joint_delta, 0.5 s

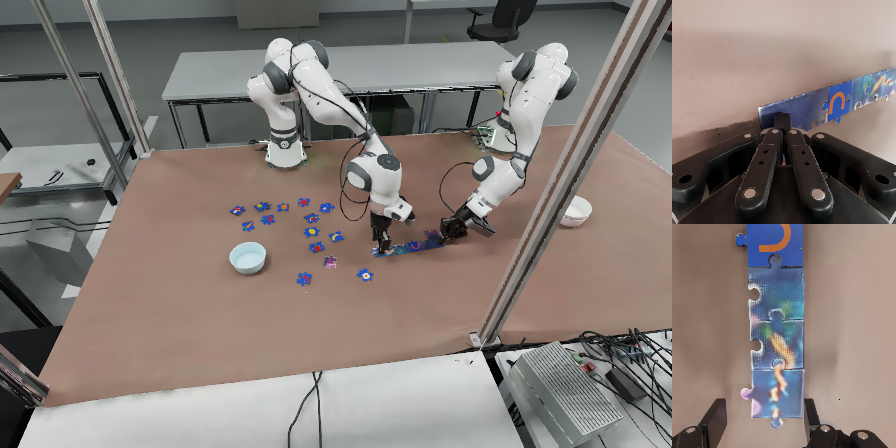R joints 6 44 23 -97 -23 137 -55, 598 -224 28, 1 0 -100, 99 10 1, 62. L joints -20 56 -22 -87 -29 157 -6, 588 7 16, 1 -57 -82, 1 -82 57, 0. Camera 1492 -486 987, -73 9 -68, 12 99 0

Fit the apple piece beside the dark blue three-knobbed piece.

R417389557372511505391494 L499508500506500501501499
